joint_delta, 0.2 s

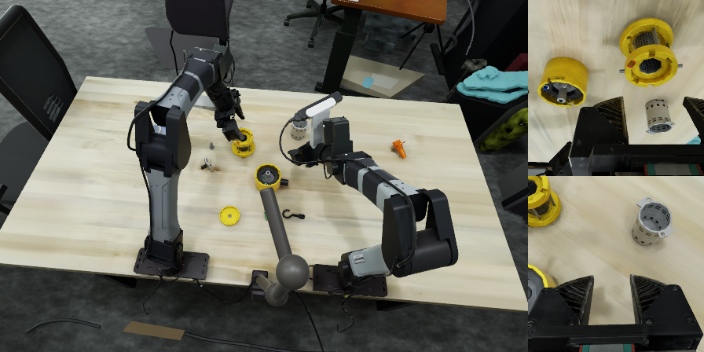R joints 17 81 44 -5 -10 -17, 374 -95 112, 64 39 -66, 59 -80 10, 44. L joints -11 122 114 -76 18 -109, 420 109 124, 4 -32 -95, 99 12 0, 74. Camera -170 -8 846, 50 3 -87, 9 -100 2

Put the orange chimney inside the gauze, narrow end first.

R464524566433545474500 L507501512493511508499
